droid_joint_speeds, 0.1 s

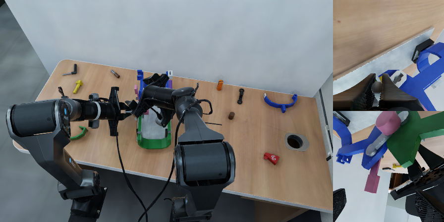R joints 13 84 -45 79 37 65, 312 70 163, 43 72 -55, -90 40 -18, 90. L joints 19 89 -28 -82 43 0, 303 109 59, 55 -51 -66, 81 16 56, 11. Camera -178 -117 807, 56 11 -82, 20 -98 1

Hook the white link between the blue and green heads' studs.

[0.00, 0.00, 0.00, 0.00, 0.00, 0.00, 0.01, -0.02, -0.03, 0.02, 0.02, 0.01, -0.05, 1.00]
